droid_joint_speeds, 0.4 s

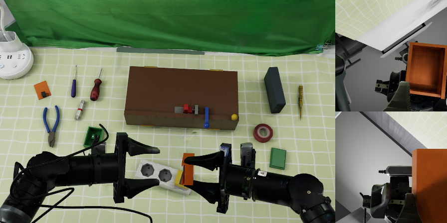R joints 22 68 -47 80 52 39, 215 -25 289, 20 93 -31, -76 -5 -65, 46. L joints -17 67 -49 -76 60 -44, 221 54 295, 21 -93 -31, 79 -2 61, 65. Camera 11 9 1027, 42 3 -91, 7 -100 0

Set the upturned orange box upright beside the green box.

[0.09, -0.05, 0.03, 0.12, -0.12, 0.09, 0.60, 0.00, 0.00, -0.01, 0.01, 0.01, -0.01, 0.34]
